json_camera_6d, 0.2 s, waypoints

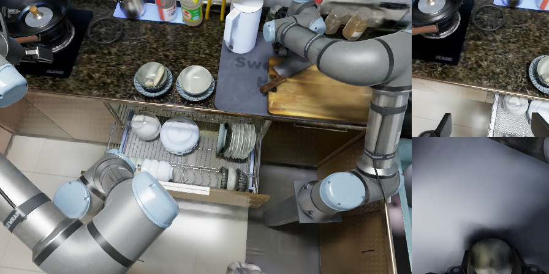R 364 -417 1283, -1 37 93, 96 -26 11, 48. L -493 -222 771, -4 -11 99, 100 -5 4, 88. Camera 1050, 1 -37 -93
{"right": {"position": [0.364, -0.417, 1.283], "rotation": [-0.285, -0.890, 0.355, 0.958, -0.262, 0.112], "gripper": 0.048}, "left": {"position": [-0.493, -0.222, 0.771], "rotation": [-0.046, -0.993, -0.111, 0.998, -0.050, 0.039], "gripper": 0.088}}

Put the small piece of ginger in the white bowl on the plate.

{"right": {"position": [0.364, -0.419, 1.275], "rotation": [-0.285, -0.891, 0.354, 0.958, -0.262, 0.112], "gripper": 0.009}, "left": {"position": [-0.493, -0.222, 0.771], "rotation": [-0.046, -0.993, -0.111, 0.998, -0.050, 0.039], "gripper": 0.088}}
